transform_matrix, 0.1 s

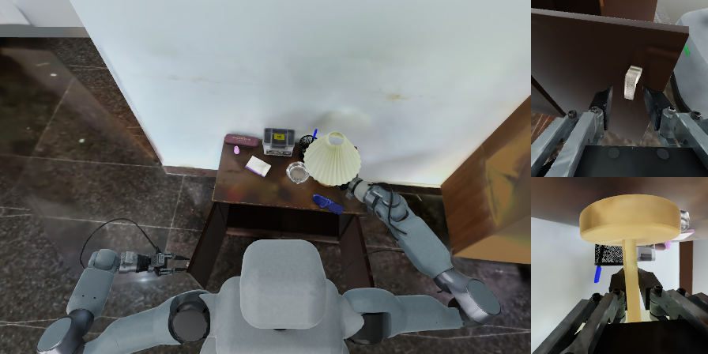R 567 -205 99, 72 63 -31, -67 74 -6, 15. L 226 348 -77, 11 -89 -44, -99 -11 -2, 36. Camera -95 28 1207, 49 1 -87, 1 -100 -1
right matrix: -0.193 -0.671 0.716 0.567 -0.251 0.739 0.625 -0.205 -0.949 -0.060 -0.311 0.099; gripper: 0.015
left matrix: 0.028 -0.994 0.108 0.226 -0.441 -0.109 -0.891 0.348 0.897 -0.023 -0.441 -0.077; gripper: 0.036

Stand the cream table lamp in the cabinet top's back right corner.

right matrix: -0.201 -0.646 0.736 0.596 -0.244 0.761 0.601 -0.231 -0.949 -0.058 -0.311 0.092; gripper: 0.000
